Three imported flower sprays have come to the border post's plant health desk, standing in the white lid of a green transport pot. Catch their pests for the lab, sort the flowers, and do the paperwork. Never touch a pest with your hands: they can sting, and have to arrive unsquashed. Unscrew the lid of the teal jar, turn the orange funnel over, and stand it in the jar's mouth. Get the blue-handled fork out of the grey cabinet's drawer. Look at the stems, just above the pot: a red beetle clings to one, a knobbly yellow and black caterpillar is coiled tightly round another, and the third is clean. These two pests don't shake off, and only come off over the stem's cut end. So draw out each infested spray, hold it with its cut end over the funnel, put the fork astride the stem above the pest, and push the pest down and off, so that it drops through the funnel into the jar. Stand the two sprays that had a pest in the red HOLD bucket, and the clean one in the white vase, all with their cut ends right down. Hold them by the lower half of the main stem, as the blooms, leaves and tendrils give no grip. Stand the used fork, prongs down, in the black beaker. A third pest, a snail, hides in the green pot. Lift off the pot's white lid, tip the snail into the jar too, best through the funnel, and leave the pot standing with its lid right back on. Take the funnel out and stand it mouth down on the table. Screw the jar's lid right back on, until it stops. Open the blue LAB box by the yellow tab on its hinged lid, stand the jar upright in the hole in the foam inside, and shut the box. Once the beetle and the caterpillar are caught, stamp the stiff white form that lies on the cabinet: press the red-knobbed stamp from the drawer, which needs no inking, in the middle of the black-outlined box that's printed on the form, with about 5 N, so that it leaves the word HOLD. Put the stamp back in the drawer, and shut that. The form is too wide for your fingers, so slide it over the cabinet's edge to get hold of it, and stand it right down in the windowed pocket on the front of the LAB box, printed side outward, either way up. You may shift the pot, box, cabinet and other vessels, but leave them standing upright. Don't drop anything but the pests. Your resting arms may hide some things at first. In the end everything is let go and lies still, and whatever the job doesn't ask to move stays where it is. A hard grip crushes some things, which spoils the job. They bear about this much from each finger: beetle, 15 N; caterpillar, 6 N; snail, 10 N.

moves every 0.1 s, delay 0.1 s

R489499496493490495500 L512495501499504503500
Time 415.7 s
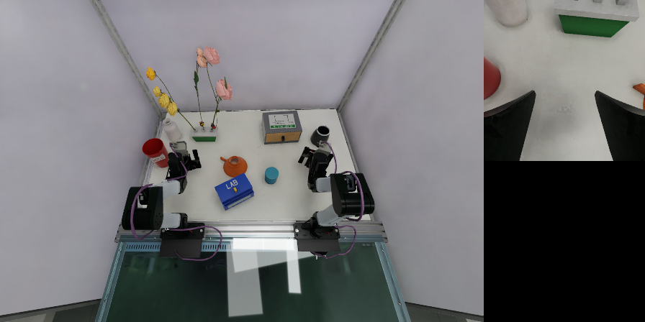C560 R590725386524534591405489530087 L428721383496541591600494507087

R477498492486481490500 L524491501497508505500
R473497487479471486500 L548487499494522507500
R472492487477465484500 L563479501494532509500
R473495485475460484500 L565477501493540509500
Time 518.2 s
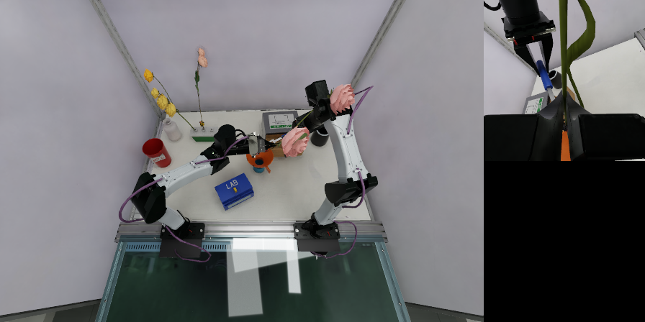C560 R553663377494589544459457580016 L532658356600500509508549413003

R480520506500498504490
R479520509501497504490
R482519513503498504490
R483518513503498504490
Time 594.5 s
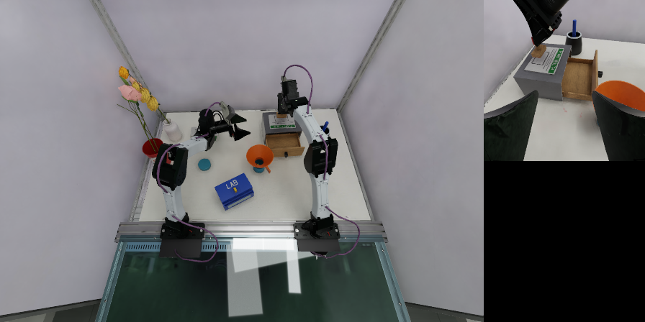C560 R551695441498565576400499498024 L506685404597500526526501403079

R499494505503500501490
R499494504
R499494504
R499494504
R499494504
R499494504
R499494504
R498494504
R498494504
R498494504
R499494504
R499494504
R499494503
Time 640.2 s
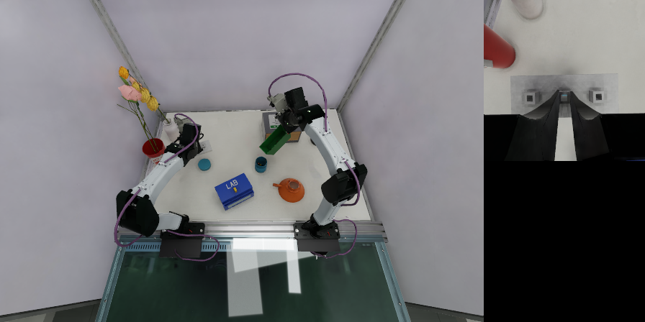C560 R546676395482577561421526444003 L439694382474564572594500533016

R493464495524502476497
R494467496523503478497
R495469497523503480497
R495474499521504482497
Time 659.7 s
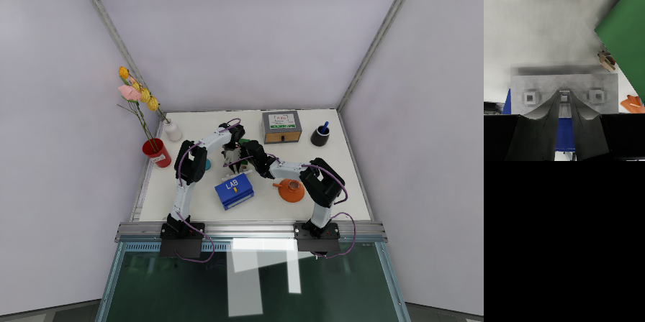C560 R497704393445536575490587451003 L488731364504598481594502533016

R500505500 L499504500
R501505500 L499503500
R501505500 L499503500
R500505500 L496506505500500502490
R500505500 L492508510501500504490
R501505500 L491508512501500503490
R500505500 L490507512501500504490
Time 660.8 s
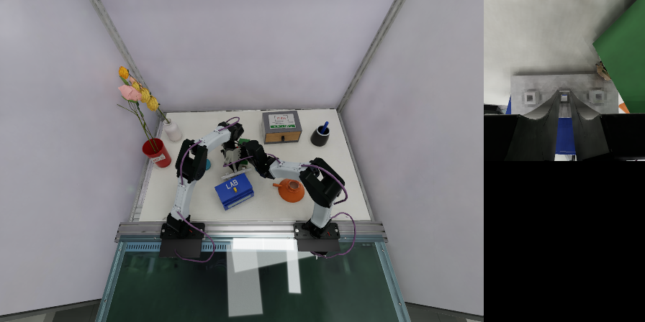C560 R497704393445536575490587451003 L487732368505598481594502533016

R500505500 L492505510500500503490
R500505499 L491504509500501504490
R500505499 L491504508500500504490
R501505499 L491504508500500504490
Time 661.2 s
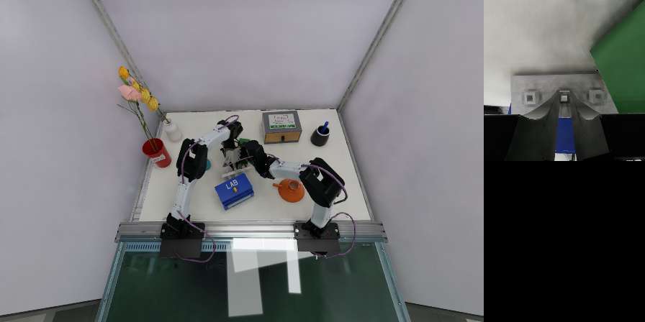C560 R497704393445536576490587451003 L486732371505598481594502533016

R501505499 L491504507500500503490
R500506499 L491503508500500503490
R501506499 L491502508500501503490
R501505499 L492501509500501503490
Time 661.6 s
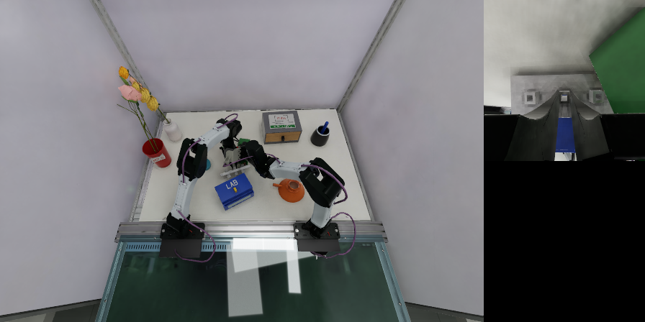C560 R497704393445536576490587451003 L485732373505598481594502533016

R500506499 L492502508500501504490
R500506499 L491502507499500504490
R500506499 L491503507500500504490
R501506499 L490503509500500504490
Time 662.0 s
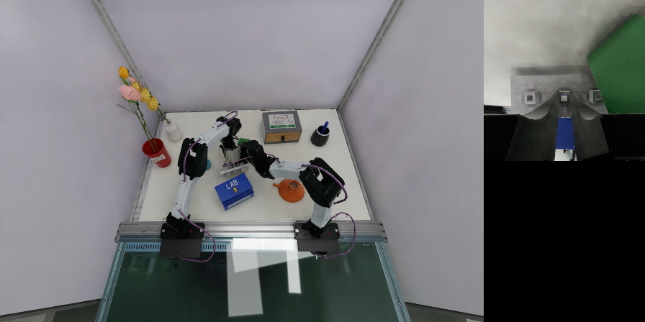C560 R497704394445536576490587452003 L485731374504598481595502533016

R501506499 L490503510501500503490
R500506499 L491503512501499503490
R500506499 L492504509501499503490
R500506499 L493504506501500503490
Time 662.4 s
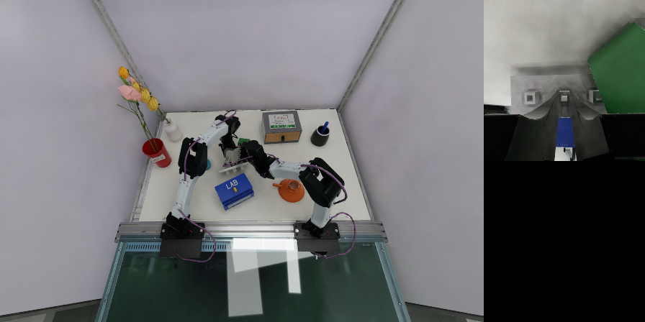C560 R497704394445536576490587452003 L483730377504598481594502533016

R500506499 L494505502500500503490
R500506499 L495505501500500503490
R500506499 L498502499499500502490
R500505499 L501500497499500500490
R501505499 L501500497
R501505499
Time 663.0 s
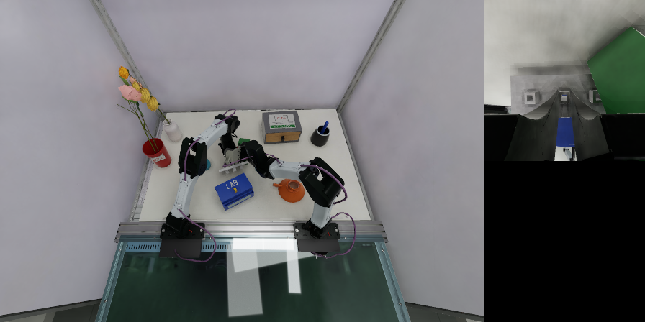C560 R497704394445536576490587452003 L483730377504598481594502533016

R501505499
R501505499
R501505499
R501505499
R501505499
R501505499
R501505499
R501505499
R501505499
R501505499
R501505499
R498505500494498500497
R496505502489497501497
R497505504487498501497
R497504504487497502497
R499503502487498503497
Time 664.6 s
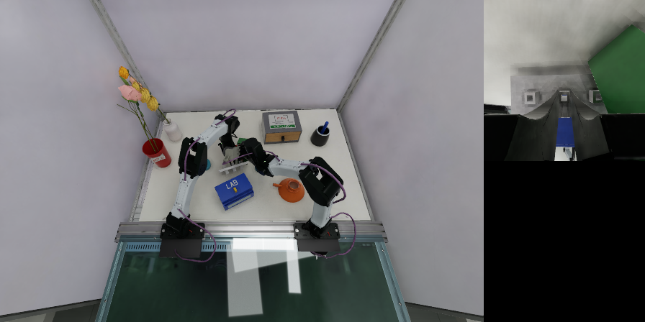C560 R496705395445540574492585448003 L483731377504598480594503533016

R499502502488498504497
R499502500490499504497
R499502498492499504497
R499502496493500503497 L493501500502500502490
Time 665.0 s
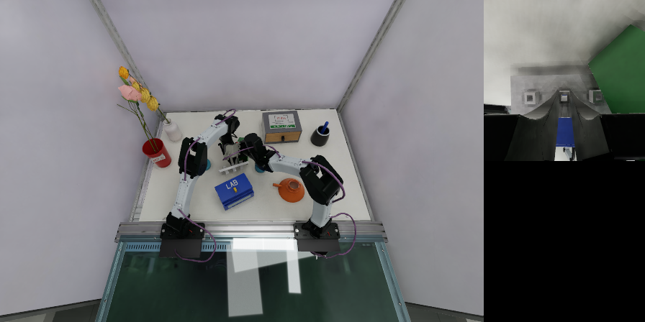C560 R496705397444544571492582443003 L483731377504598480594503533016

R498502496493500503497 L487502499504500503490
R499502496493500503497 L485501495504500503490
R499502496494500503497 L484500491503500503490
R501502497497501503497 L485497494503500502490
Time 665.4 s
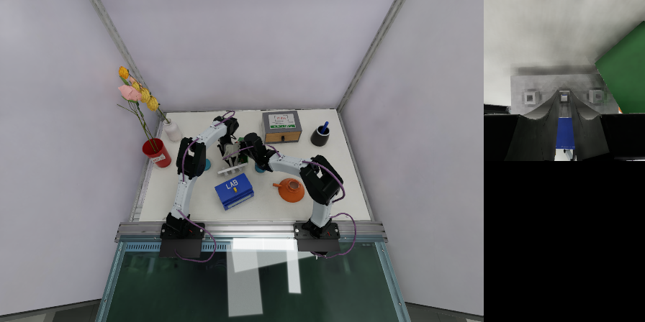C560 R496705397445545570492581442003 L481732374503598480594504533016

R503501499500502502497 L486493498505500501490
R503501499 L482491498505500500490
R504501499 L478488499505501500490
R504501499 L474485499505501500490
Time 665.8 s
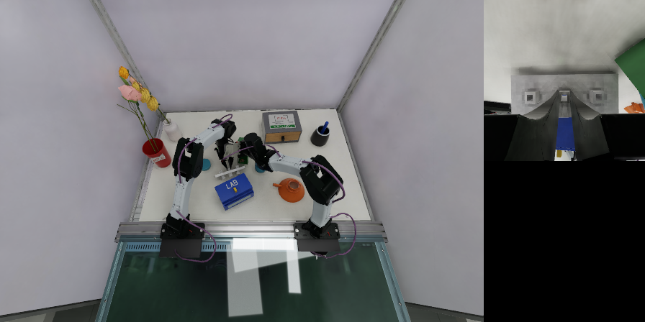C560 R496705397445544570492581442003 L477732370502598478594506534016

R504501499 L473483501506501499490
R504501499 L474482501506502499490
R504501499 L474481501507502498490
R503501499 L481479501511505491490
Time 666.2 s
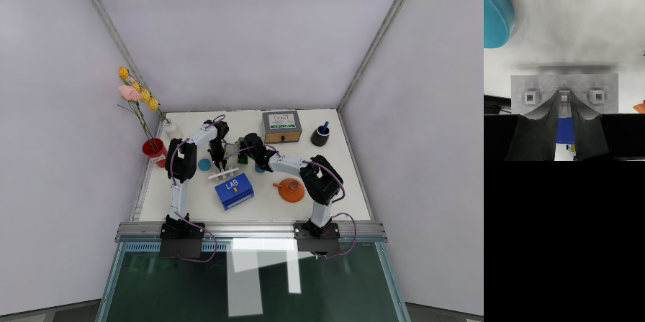C560 R496705397444544571492582443003 L469729367501597478594507535016

R502501498 L486478499515508483490
R502501498 L497471505525513476490
R502501498 L509465514534517470490
R502501498 L518466523542521469490
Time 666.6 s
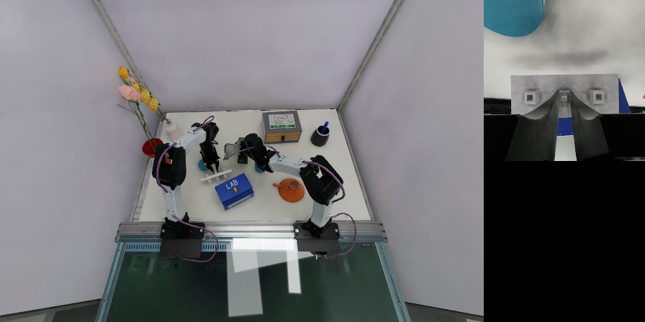C560 R496705397444543571491582443003 L462724362510599486595494530016

R502501498 L523468528546523470490
R502501498 L523474532549524473490
R502501498 L523477536551524475490
R502501498 L523477539554525478490
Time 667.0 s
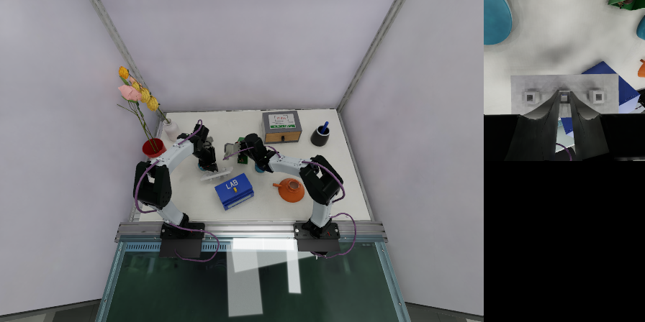C560 R496705397444543571490582443003 L465718362534593515593465505016

R502501498 L524475542557525480490
R502501498 L524472544559526482490
R502501498 L523469545561526483490
R501501498 L522469547562527485490
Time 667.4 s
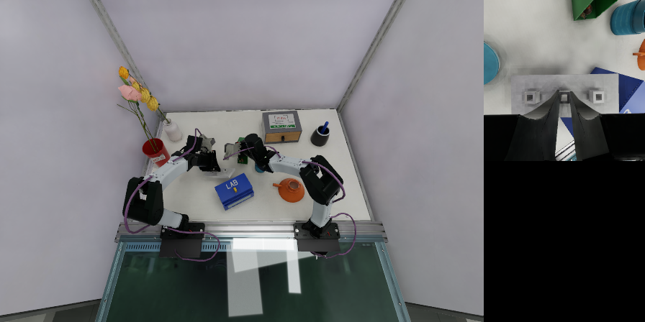C560 R497705397444543571490582443003 L468719364553576538585456471016

L522469546562527487490
R500500503491499501497 L522464546563528489490
R499498508483498503497 L522461546564529490490
R499495513479497504497 L521454547560526492490
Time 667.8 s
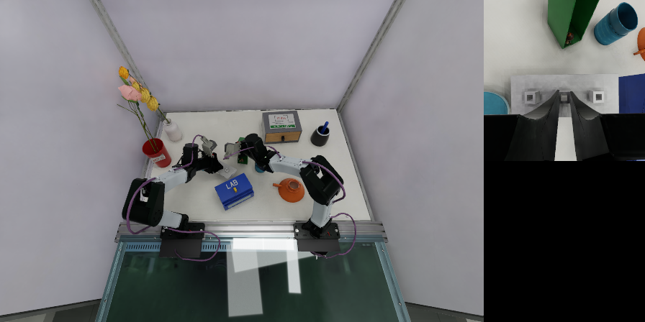C560 R497705397445544571489580441003 L472720370569551551571467437016

R499495516479497504497 L519445547557523493490
R496492518482496504497 L515445537546517494490
R493488518484495504497 L512450527535512495490
R491477515489495504497 L508456521527508496490
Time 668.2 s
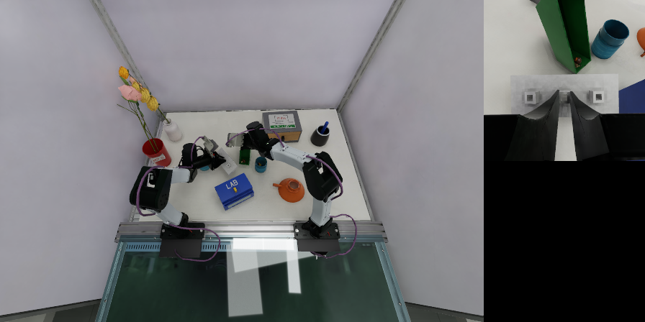C560 R501706401445559560485563424003 L475717378580529552557488419016

R490467512493495505497 L506463518521506497490
R489456509499495505497 L505467517518504497490
R486444511503495506497 L504469517517504497490
R485436515507495508497 L504473514514503498490
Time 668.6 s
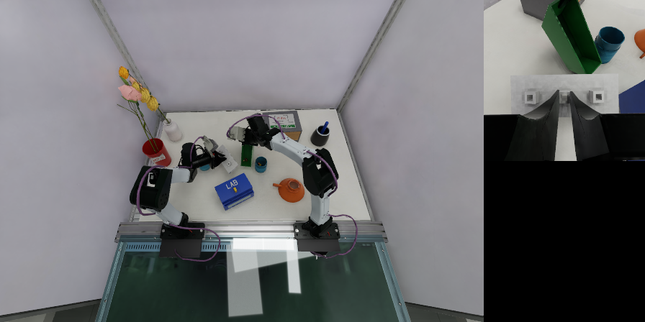C560 R503705401447570548486549414003 L476714379582525551554493416016

R485433518509495508497 L504476511512503498490
R486435518509496508497 L504477511512503498490
R487438517509496507497 L504477512512503498490
R489442516508496507497 L504477512512503498490
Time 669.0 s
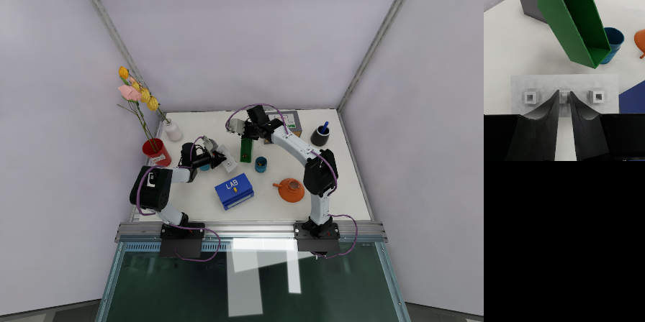C560 R502694401446570547486547413003 L476714379582525551554493416016

R492445515508496506497 L504477512512503498490
R505455513510498502497 L504477512512503498490
R516463512512500499497 L504477512512503498490
R519468513514501499497 L503477511511502498490
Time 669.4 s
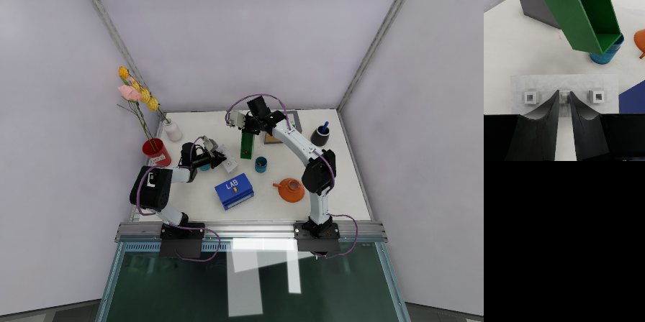C560 R504688402447572545485545412003 L476714379583524551553494416016

R519464516517501500497 L502480510510502498490
R519457515519501501497 L501486507507501499490
R518451515521500502497 L500490505506500499490
R518451515521500501497 L500491505505500499490
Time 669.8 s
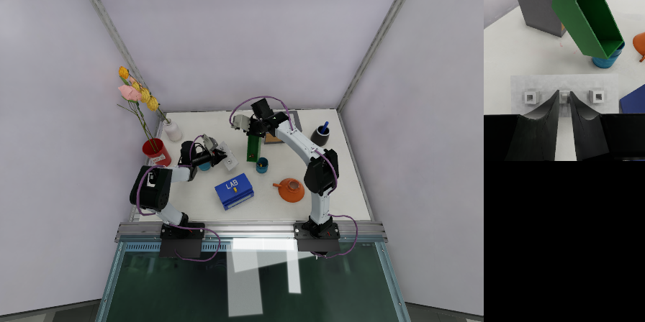C560 R512693401454577545484542411003 L477711381584521550552498414016

R518455516520500501497 L500491505505500499490
R517458518520500500497 L500492505504500499490
R518460517519500500497 L500492505504500499490
R518462517519500499497 L500492505504499499490
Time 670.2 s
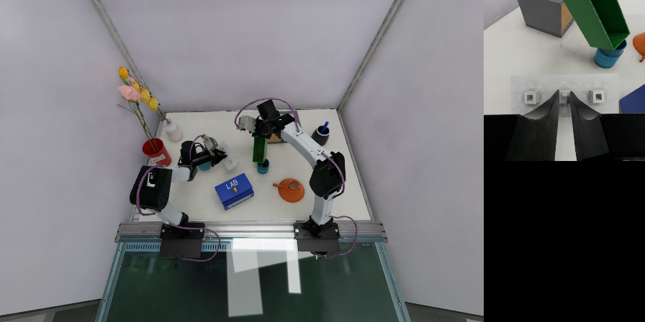C560 R519692399459578548482545412003 L477710381584521550551498414016

R519464516518500499497 L499492505504499499490
R519466516517500498497 L499492505504499499490
R519467516517500497497 L499492505504499499490
R512467517516499498497 L499493505504499499490
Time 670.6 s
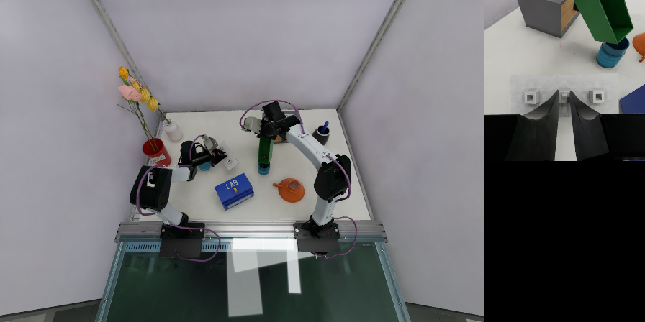C560 R526693398463578550480546414003 L477710381584521550551498414016

R505466517516498499497 L499493505504499499490
R500466517516497500497 L499493505504499499490
R498465516515496501497 L499494504503499500490
R495468519515496501497 L499495503
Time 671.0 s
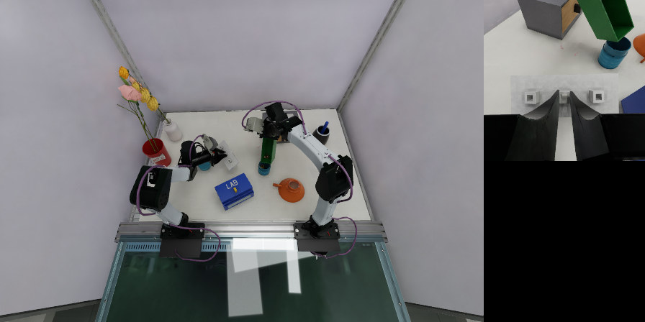C560 R529693398466579552480548414003 L477710381584519550551499414016

R492471521515495501497 L499496503
R492471521515495501497 L499496503
R492471521515495501497 L499496503
R492471521515495501497 L499496503
R492471521515496501497 L499496503
R492471520515496502497 L499496503
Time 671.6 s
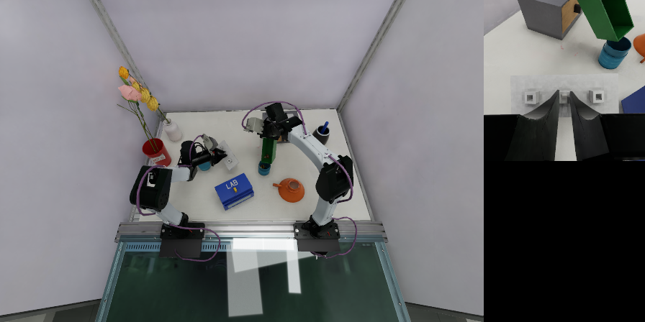C560 R529693399466579552481548415003 L477710381584519550551499414016

R492471520514497502497 L499496503
R492472520514497503497 L499496503
R492472520514497503497 L499496503
R492472520514497503497 L499497503
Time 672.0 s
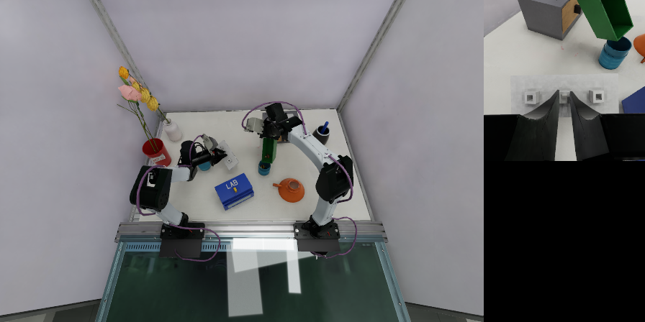C560 R529693399467578552481549415003 L477709381584519550551500414016

R491472519514496503497 L499497502
R491472519514496503497 L499498502
R491472519514497503497 L499499501
R491472519513497503497
R492473518513497503497
R492473519513497503497
R492473518513497503497
R491473518513497503497
R492473518513497503497
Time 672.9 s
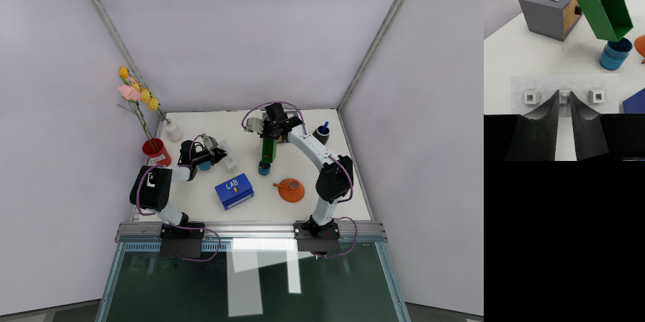C560 R529692399467578553482549415003 L477709382584519551551501414016

R492473518513497503497
R500500500500500500497 L500500500
hold
hold
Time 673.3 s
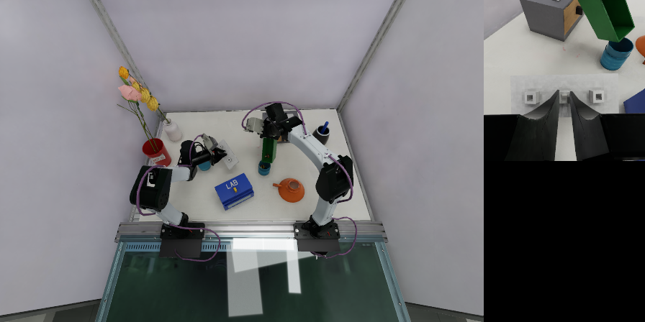C560 R530693399467578553482549415003 L477709382584519551552501415016

R499497502
R499497502
R499497502
R499497502
R499497502 L500500500
R499497502
R499497502
R500497502
R500497502
R499497502
R499497502
R499497502
R499497502
R500497502
R499497502
R499497502
R499497502
R500497502
R500497502
R499497502
R500498501
R500499500500500500497
R500500500
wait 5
R500497499499501500497
R500494499498501500497
R501485498501500499497
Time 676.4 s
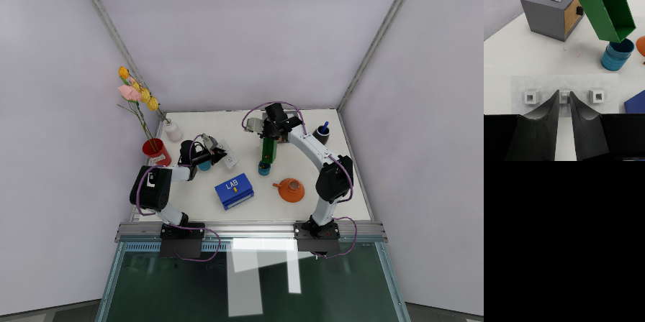C560 R530693399467579552481549415003 L477709382584518551552501415016

R501476498505499498497
R498478501509499498497
R497480503513499499497
R495479501515498499497
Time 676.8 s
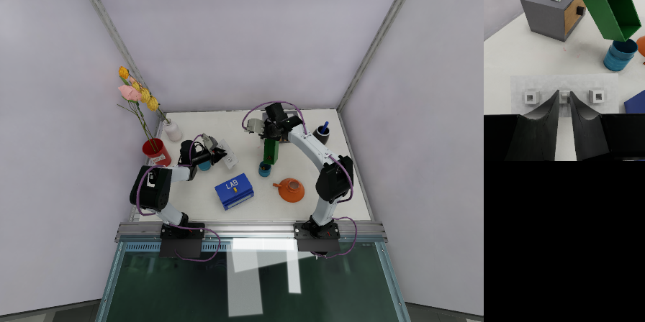C560 R531693397470581551482548414003 L477709382584518551552501415016

R494478500516497499497
R493478501516497499497
R493479503516498499497
R494479504516498499497
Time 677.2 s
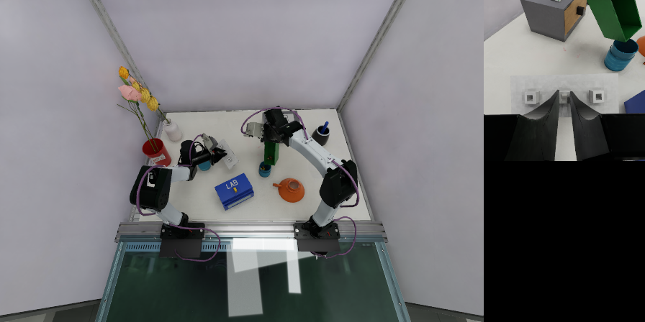C560 R531692395471577556485555418003 L477709382584518551552501415016

R494479504516498499497
R494479504516498499497
R494479504517498499497
R494479504517498499497
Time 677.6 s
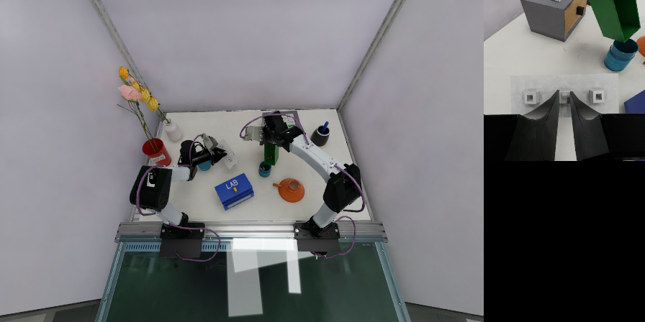C560 R530690393472573562488561422003 L477709382584518551552501415016

R495480503517499499497
R494480503516499499497
R494481503516499499497
R494482502515499499497
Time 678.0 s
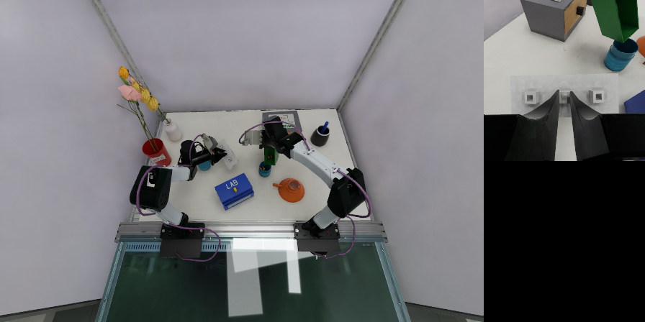C560 R529689391472568567492568427003 L477709382584518551552501415016

R494483502515499499497
R494483501515499499497
R494484501515499499497
R494484500515499499497
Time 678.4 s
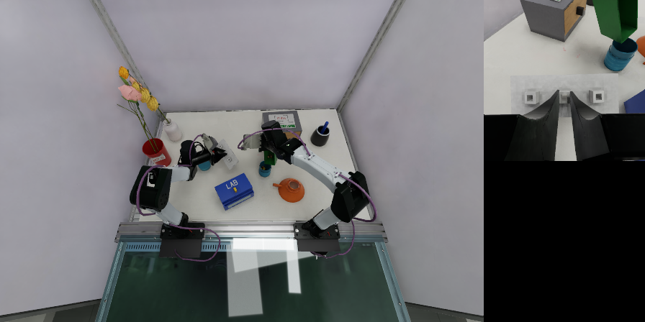C560 R528688389472563572495574433003 L477709382584518551552501415016

R494485499514499499497
R494485499514500499497
R494486498514500499497
R494486498514500499497
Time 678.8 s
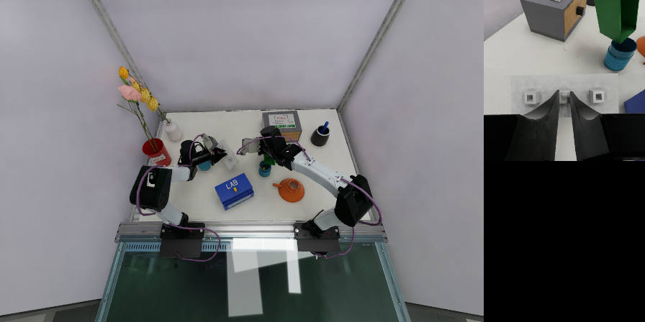C560 R527687387472558577498579439003 L477709382584518551552501415016

R494486498513499499497
R495487500511500500497
R496488502508500501497
R497488504507501501497
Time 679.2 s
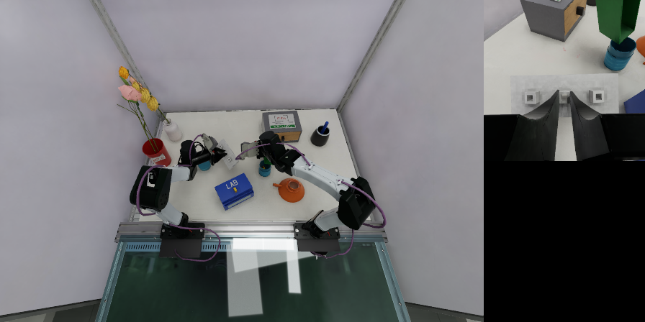C560 R526687385472553580501583445003 L477709382584518551552501415016

R498488504506501502497
R497489505505500502497
R496490505504500503497
R496490505504500503497
R496490505504500503497
R496490505504500503497
R496490505504500503497
R496490505504500503497
R496490505504500503497
R496490505504500503497
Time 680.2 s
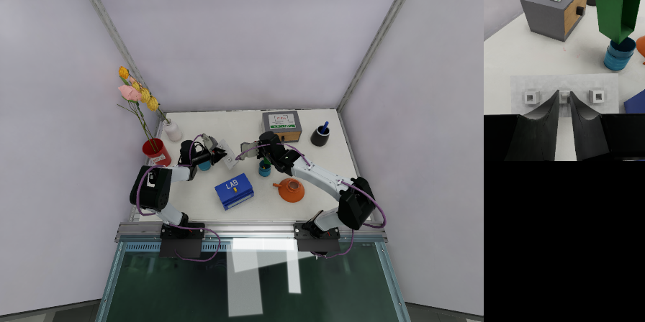C560 R526687385472553580501584445003 L477709382584518551552501415016

R497491505504500502497
R498492504503500502497
R498494503
R499495502
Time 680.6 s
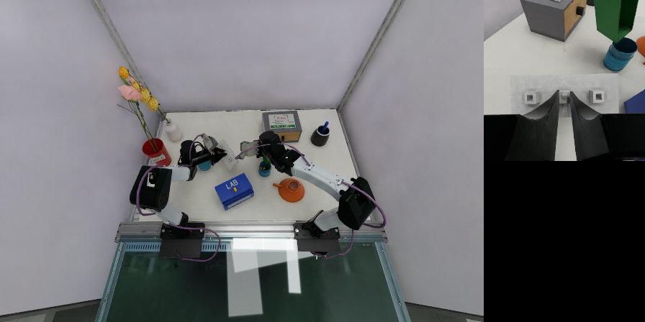C560 R525685386471551581499585447003 L477709382584518551552501415016

R498496501
R499496502
R499496502
R499496502
R499496501
R499496501
R499496502
R499496502
R499496502
R499496501
R498496501
R499496501
R499496501
R499496502
R499496501
R499496502
R499496501
R499496502
R499496501
R499496502
R499496502
R499496502
R499496501
R499496501
R499496501
R500497502
R500497502
R499497501
R499497501
R499497501
R501497499502500498497
R503497496503500497497
R500498494502498498497
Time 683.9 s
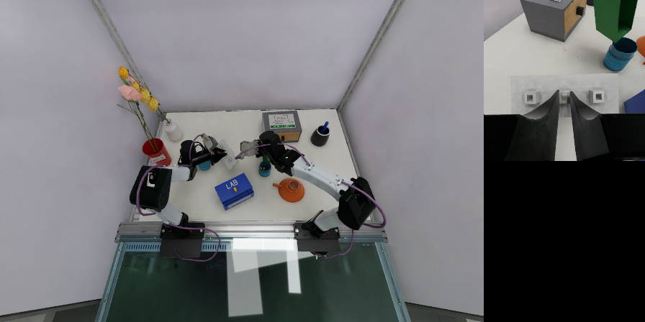C560 R525685386471550582499585448003 L477709382584518551552501415016

R497500492501496500497
R498501491501496500497
R499501490501496500497
R502497490503498499497
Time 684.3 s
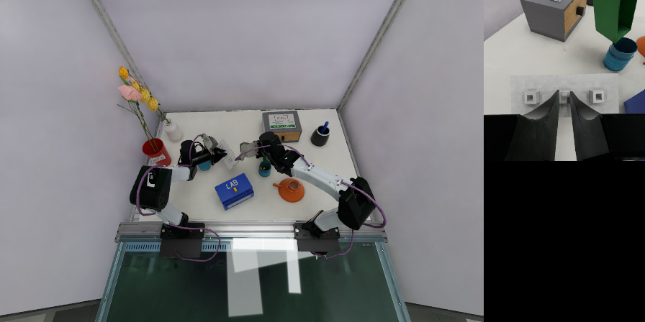C560 R525686386470550581501585448003 L477709382584518551552501415016

R505494490505500498497
R504494489506500498497
R504494490507501498497
R503493490507501498497
